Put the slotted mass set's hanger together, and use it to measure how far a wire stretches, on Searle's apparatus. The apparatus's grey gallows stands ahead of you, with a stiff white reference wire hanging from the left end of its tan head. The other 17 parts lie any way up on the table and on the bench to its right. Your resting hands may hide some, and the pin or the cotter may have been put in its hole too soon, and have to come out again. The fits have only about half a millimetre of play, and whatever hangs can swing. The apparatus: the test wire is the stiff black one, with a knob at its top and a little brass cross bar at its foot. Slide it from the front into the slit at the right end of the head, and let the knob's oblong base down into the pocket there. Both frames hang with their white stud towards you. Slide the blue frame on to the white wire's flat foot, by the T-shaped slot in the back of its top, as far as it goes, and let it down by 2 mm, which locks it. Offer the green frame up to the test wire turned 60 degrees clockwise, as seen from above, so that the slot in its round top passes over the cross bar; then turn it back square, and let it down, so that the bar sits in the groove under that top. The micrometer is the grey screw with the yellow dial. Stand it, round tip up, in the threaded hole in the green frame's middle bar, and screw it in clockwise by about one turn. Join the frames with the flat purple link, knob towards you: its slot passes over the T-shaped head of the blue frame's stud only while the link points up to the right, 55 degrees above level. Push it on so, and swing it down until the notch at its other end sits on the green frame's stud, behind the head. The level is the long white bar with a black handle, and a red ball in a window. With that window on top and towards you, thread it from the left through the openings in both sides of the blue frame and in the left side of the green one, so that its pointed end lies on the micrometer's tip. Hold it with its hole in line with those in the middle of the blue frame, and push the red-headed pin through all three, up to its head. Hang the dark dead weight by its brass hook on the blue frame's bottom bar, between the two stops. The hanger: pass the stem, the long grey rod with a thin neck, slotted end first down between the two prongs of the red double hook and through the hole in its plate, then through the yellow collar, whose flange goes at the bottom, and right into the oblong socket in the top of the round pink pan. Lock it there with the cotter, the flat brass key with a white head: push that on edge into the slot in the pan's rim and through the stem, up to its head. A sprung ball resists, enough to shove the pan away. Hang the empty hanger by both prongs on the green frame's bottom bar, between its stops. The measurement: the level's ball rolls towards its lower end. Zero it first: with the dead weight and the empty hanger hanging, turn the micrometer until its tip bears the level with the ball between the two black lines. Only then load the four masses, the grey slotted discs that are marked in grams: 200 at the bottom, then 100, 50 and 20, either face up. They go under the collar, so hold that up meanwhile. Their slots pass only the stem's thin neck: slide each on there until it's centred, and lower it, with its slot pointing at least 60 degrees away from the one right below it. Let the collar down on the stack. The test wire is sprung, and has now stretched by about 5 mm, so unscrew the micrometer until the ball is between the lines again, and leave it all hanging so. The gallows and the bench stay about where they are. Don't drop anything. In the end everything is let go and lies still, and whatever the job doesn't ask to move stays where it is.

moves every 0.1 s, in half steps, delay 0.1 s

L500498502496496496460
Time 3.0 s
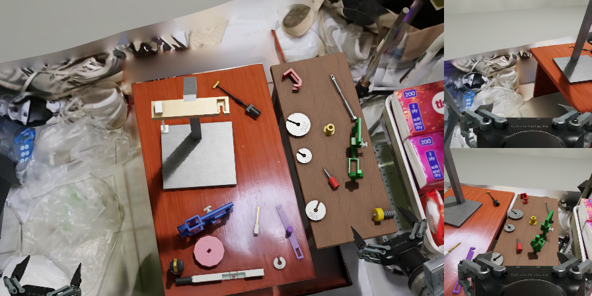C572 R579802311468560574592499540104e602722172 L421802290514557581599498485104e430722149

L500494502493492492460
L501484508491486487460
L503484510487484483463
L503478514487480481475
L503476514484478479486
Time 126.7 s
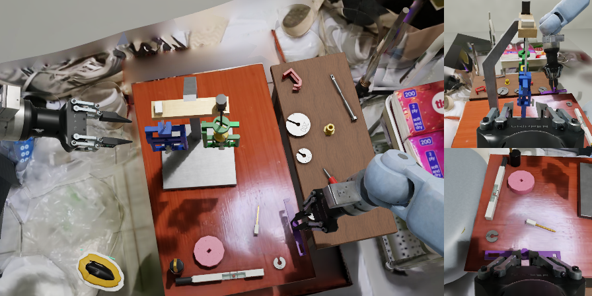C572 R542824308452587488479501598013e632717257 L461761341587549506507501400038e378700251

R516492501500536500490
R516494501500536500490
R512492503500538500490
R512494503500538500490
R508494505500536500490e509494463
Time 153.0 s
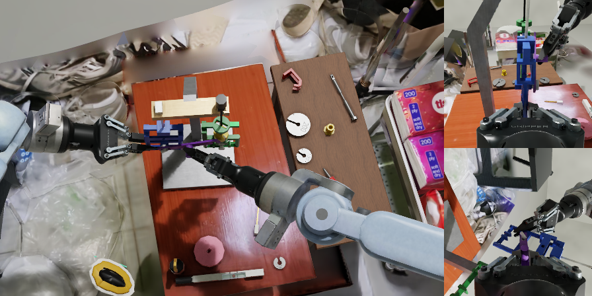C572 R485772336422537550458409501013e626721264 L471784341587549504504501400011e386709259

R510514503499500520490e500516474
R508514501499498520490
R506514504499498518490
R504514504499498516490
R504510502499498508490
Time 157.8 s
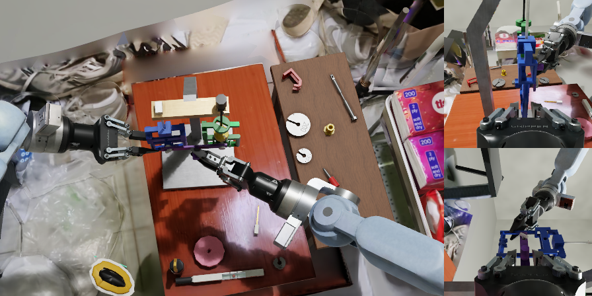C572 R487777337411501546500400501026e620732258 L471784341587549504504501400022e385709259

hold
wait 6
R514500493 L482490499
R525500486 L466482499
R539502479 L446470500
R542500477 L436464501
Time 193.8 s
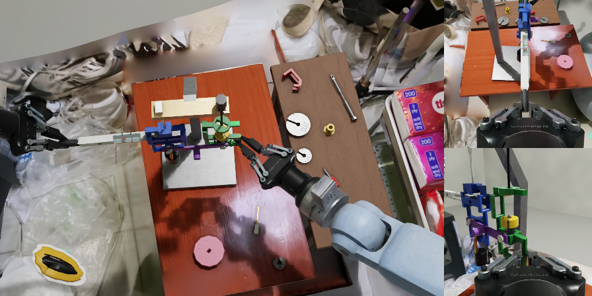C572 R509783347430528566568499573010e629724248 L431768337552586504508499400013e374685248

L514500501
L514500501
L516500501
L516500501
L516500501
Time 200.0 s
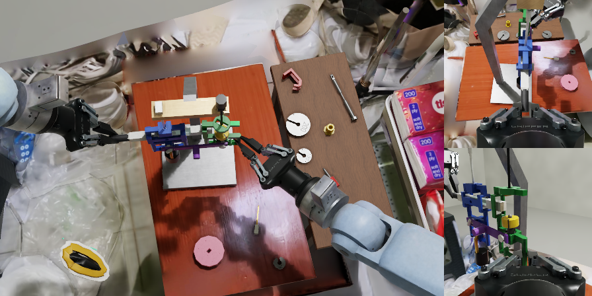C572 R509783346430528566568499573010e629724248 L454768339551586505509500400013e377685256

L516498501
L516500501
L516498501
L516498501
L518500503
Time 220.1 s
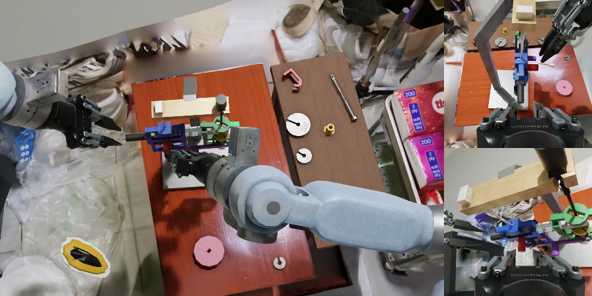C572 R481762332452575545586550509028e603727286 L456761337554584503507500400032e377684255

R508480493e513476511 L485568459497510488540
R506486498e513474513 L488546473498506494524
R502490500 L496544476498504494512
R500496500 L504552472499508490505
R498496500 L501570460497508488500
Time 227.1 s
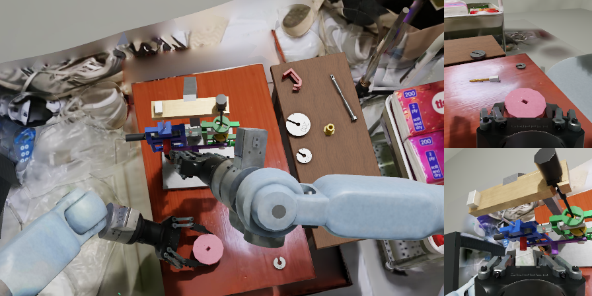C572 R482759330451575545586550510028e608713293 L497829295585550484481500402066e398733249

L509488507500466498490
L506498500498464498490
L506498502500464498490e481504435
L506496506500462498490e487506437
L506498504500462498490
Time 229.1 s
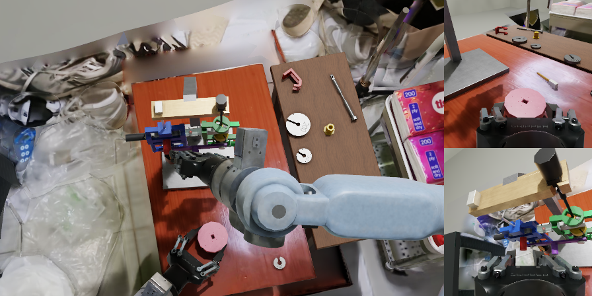C572 R482759330451575545586550510028e608713293 L500832305554549568578500438066e399742211

L502512502
L504510502
L504504502
hold
L502496502
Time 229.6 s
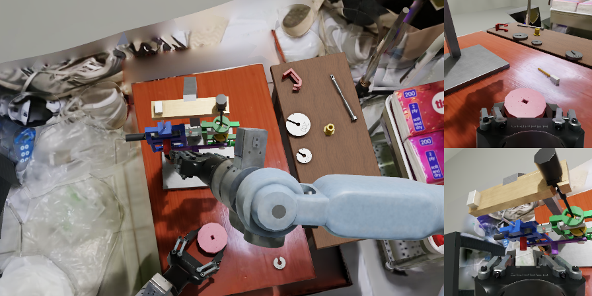C572 R482759330451575545586550510028e608713293 L500835305554550568578500438066e400743212

L502496502
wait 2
L502502502
L502504502
L504508500
L504508500
L502506500
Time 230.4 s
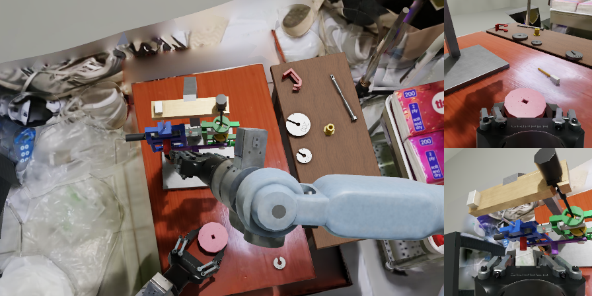C572 R482759330451575545586550510028e608713293 L500836305554549568578500438066e400743212

hold
hold
hold
L500502500500500500515
L500502498498500500515
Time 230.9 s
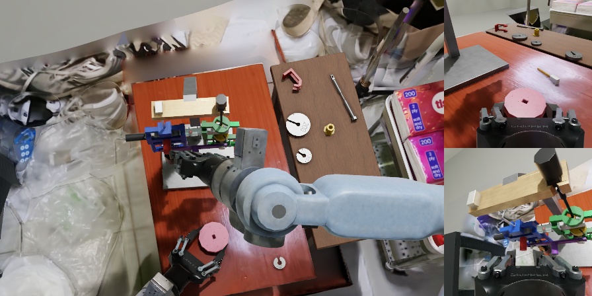C572 R482759330451575545586550510028e608713293 L500836306555549568578500438066e401743212

L500502498498500500513
L500500500500500500505
hold
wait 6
R516510501502506498500 L491492491
R532522504504510496500 L485484481
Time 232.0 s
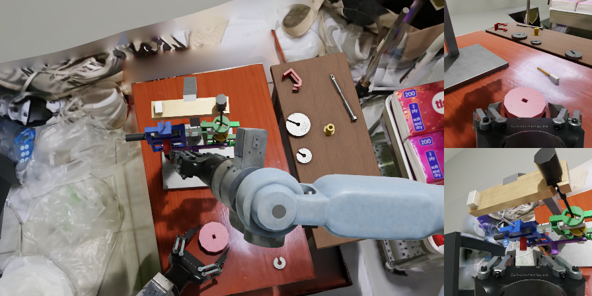C572 R483759331452574546586550509028e609713293 L500836305555549568578500437080e400743212

R548536498505514492500 L478480470
R556542500505518490500 L477476466
R544536495504512494500 L480480473
R544536497504512494500 L487486481
R552540500505516492500 L491488487
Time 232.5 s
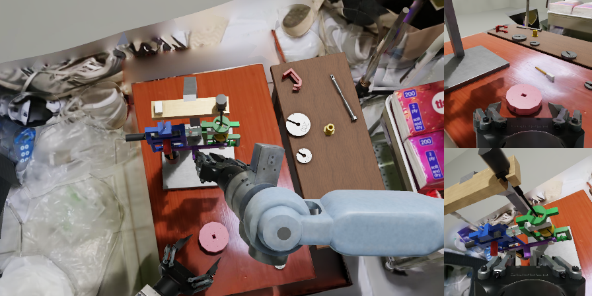C572 R495767333463574556589545500028e612714289 L495831299555549568578500437080e395738208

R558546498505516490500 L489490487
R540532497504510494500 L491494493
R542532497504510494500 L496498496
R552536502505512492500
R562548497505514488500
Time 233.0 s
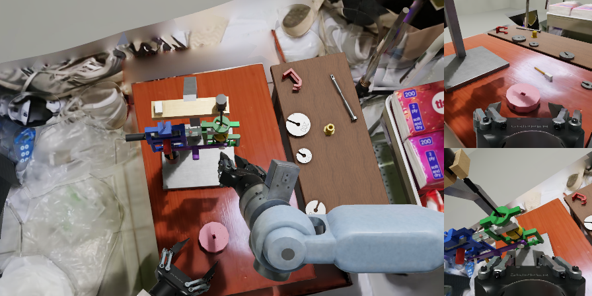C572 R507775334475573564592539491028e615716285 L494830297555549568578500437080e393736207

R542534499503510492500
R540536499502508494500
R553538510505510492500
R563548509507510487500
R540534505503506492500
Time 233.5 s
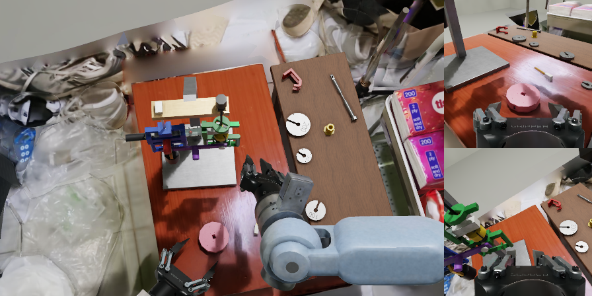C572 R520784336487571570593533485028e618717281 L494830297555549568578500437080e393736207

R541536507503506492500
R547540519505506492500
R558552520505508488500
R539534515505506492500e505516480
R535534515503504492500e502518478
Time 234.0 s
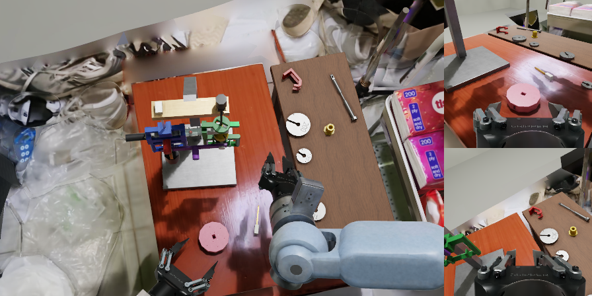C572 R532793340496568574595526481028e620718277 L494830297555549568578500437080e393736207

R542540525505504490500
R555548532507506487500
R538534519503504492500
R533536516503502492500
R540542523507502489500e497522480
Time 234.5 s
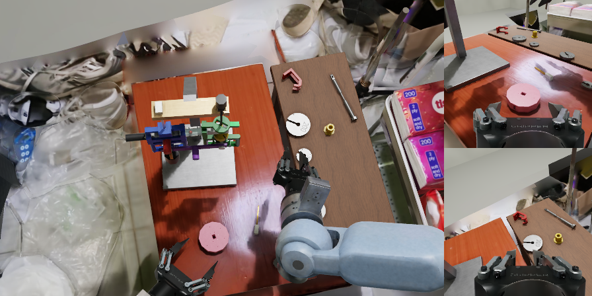C572 R541802346504564577596520479028e620721274 L494830297555549568578500437080e393736207

R552554524507504485500e494528476
R537540513503504492500
R535536515505504492500
R542542519507504487500
R549556518507504483500
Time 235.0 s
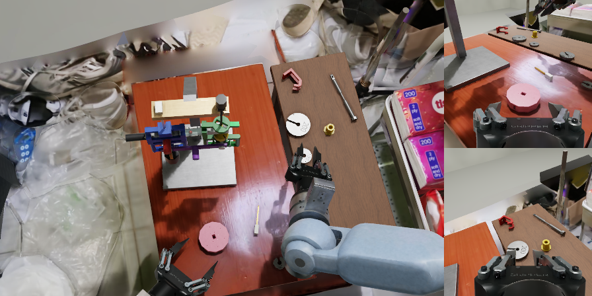C572 R551811351512559580597512477028e619725271 L494830297555549568578500437080e393736207

R535540511505502490500e490528479
R533540514505502490500e488530475
R535544517505504490500
R537544517505504490500
R533534516505502492500
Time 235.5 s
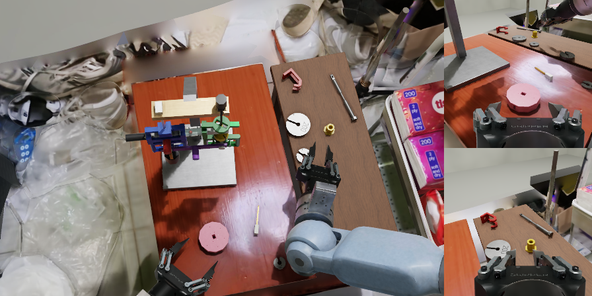C572 R561822355519552583597504475028e615731268 L494830297555549568578500437080e393736207

R521524509502502494500e491520483
R511518511e493518482
R505514516
R507512518
R505510514
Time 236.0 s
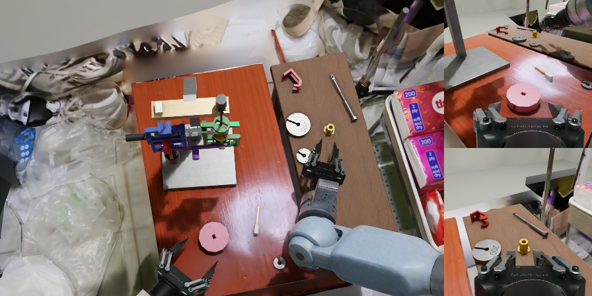C572 R565827359522551583597501474028e613735266 L494830297555549568578500437080e393736207

R501506514
R501506514
R503506516e493512490
R503506514e493512488
R502506504
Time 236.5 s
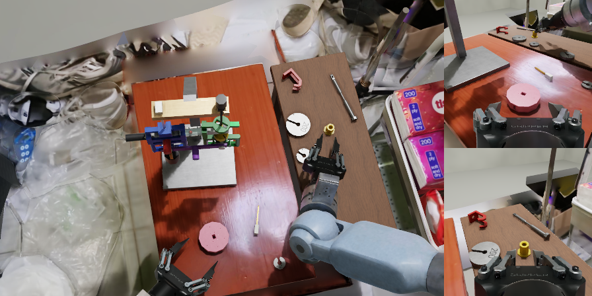C572 R566829362522550583597501474028e612736266 L494830297555549568578500437080e393736207

hold
hold
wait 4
R503508512
R506512522502502500500
R510512525502506500500
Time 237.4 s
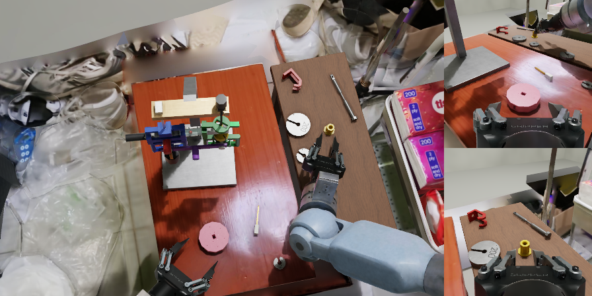C572 R566831364522551583597501474028e611737265 L494830297555549568578500437080e393736207

R505504516
R505502512
R507506512
R507506516
R505504516
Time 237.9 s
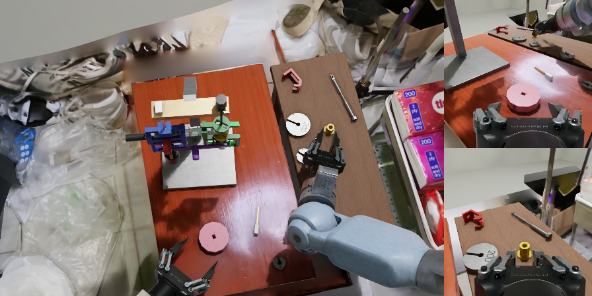C572 R567833367524550583596501472028e608739266 L494830297555549568578500437080e393736207

R505504516e494508494
R505506514e493510492
R504504506
R502502500
hold
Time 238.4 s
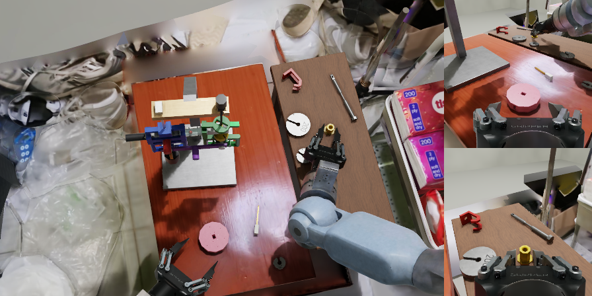C572 R568834370524550583596501472028e606740266 L494830297555549568578500437080e393736207

hold
R502500500500500500472
R502500500500500500472
R502500500500500500482
R502500500500500500484
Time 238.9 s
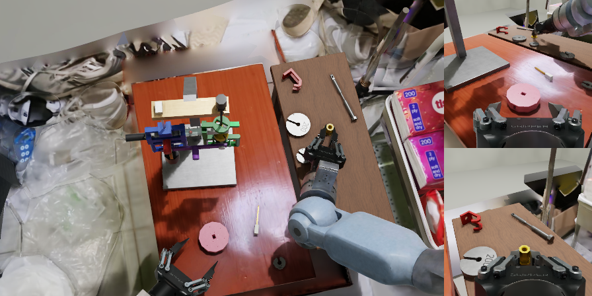C572 R567834370524550583596501472017e606740266 L494830297555549568578500437080e393736207

R502500500500500500484
R502500500500500498484
hold
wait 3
R498480500 L487490491502504498500
R498462500 L477480482506508496500
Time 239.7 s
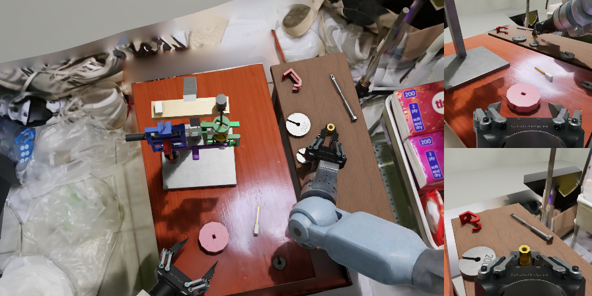C572 R568834370524550583596500472017e607739266 L494829297555548568578500437080e392735207

R483446491500492502490 L459472467508514495500
R466444478500486502490 L453464457510520493500
R451466461500478502490 L451468458508520493500
R438488450500474502490 L457474463508516493500
R442502442500474500490e518498471 L461474465508514493500
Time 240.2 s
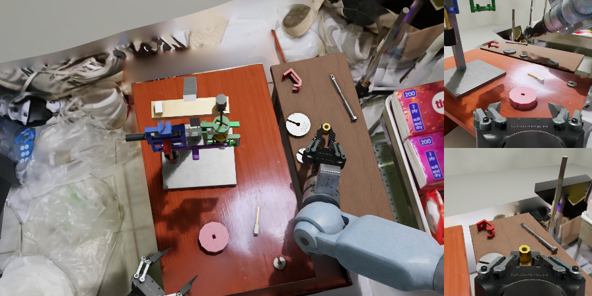C572 R562824365515550586599500483017e614734265 L484820289567539563568501427080e384724205

R440500446500474502490e516498471 L468484470504512498500
R444500446498474502490 L474490478502508498500
R444498450498474500490 L483488481504506496500e495486486
R442500446498474500490 L487496487e499494484
R440498446500474502490 L494502494
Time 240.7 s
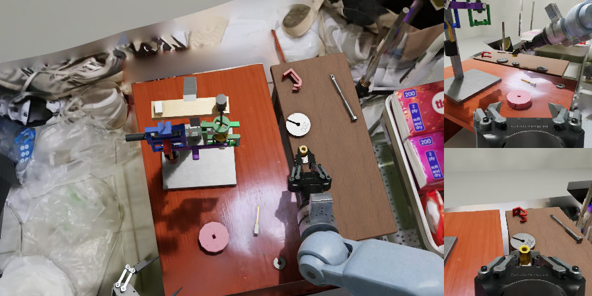C572 R547824352495550587600500506017e619732260 L477816283573534559562501422080e380717204

R444500446500474502490
R444500446498474502490e511498481
R446498448498474500490e511498481
R446498450500476500490
R444496450500474502490
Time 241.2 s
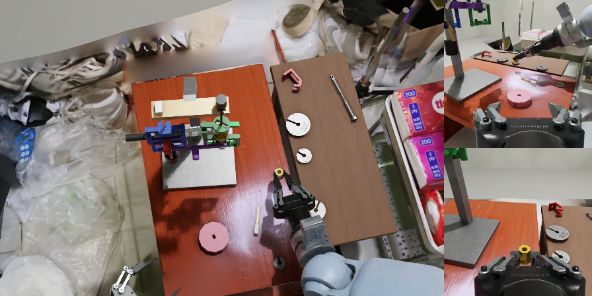C572 R533823339475550583596500530017e621731257 L477816283573534559562502422080e380717203

R444500444498474502490
R448498448500476500490
R444498448500474500490 Le505504488
R444498448498474500490 Le505504486
R446496450500474500490e501502490
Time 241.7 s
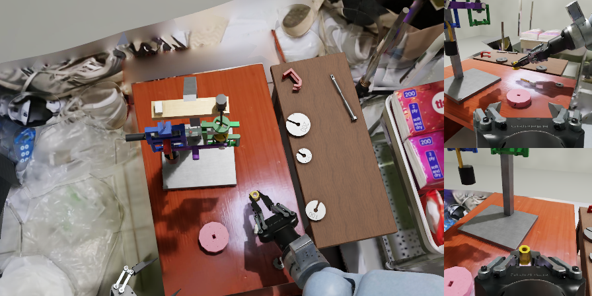C572 R519824326456550575586500551017e622730256 L477816283574534559562502421080e380717202

R444494450500474502490e501504488
R446498450498476502490
R444496452500476502490
R464496471500484502490
R470498474500486500490
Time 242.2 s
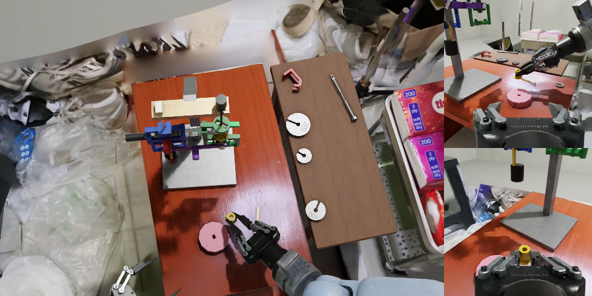C572 R506823314441550563573500568017e622731256 L477816283573534559562502422080e381718201

R468498472500484500490
R464498469500484502490
R470496474500488502490 Le505504486
R476500480500490500490 Le505504486
R487500489
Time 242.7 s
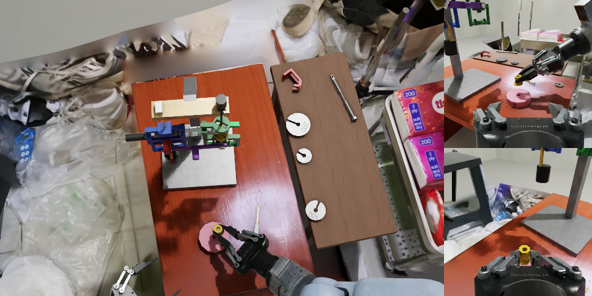C572 R499823307434550556564500577017e621731257 L477816282574534559562502421080e381718200

R492504497
R496512496
R494514496e495510490
R496514494
R498514498498498500490
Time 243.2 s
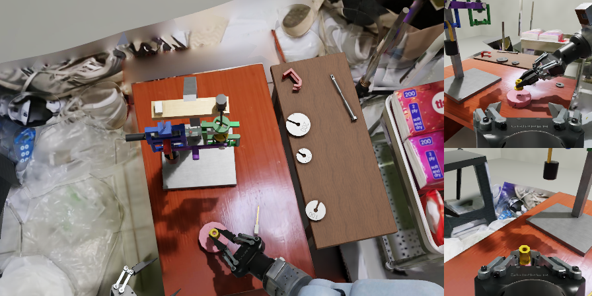C572 R497826306433550554563500578017e620733257 L477816283574534559562502422080e381718200

R498514498
R498506502 Le505502488
Le505502488
hold
hold
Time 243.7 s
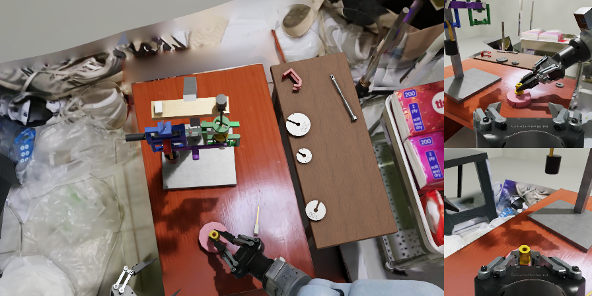C572 R497828305432551553562500578017e619734256 L477816283573534559562501422080e382719198

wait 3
R498506502
R498512502
R502510502
R504506500
hold
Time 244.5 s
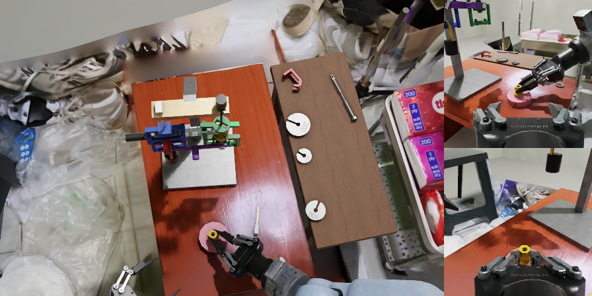C572 R496829306432550553562501578017e618735256 L477816283573534559562502422080e382719198

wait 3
R502504500
R502506500
R502506498
R500504498
hold
hold
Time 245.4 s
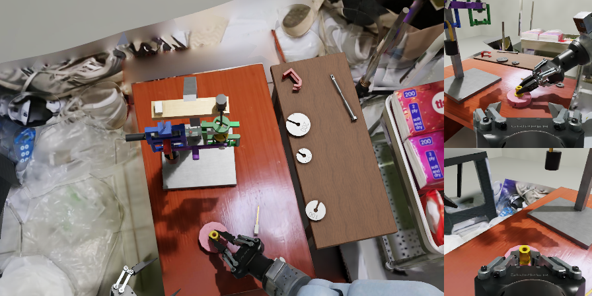C572 R497830306432550554562501578017e618735256 L477816283573534559562502422080e382719198

hold
hold
R500502498500500500516
R500502498500500500516
R500502500500500500513
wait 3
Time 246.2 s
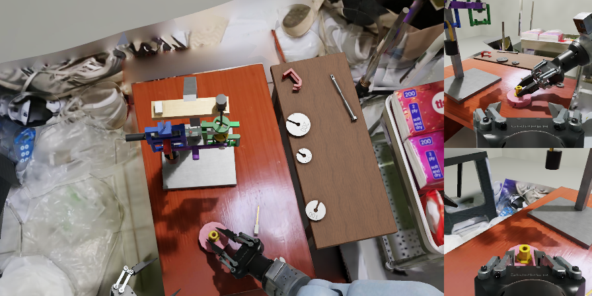C572 R497831306432550554562501578031e618734256 L477816283573534559562502422080e382719198

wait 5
R513490489
R526480478
R547476490496502496500
R557474508494504494500
R553476538493506492489
R544482553491506491489
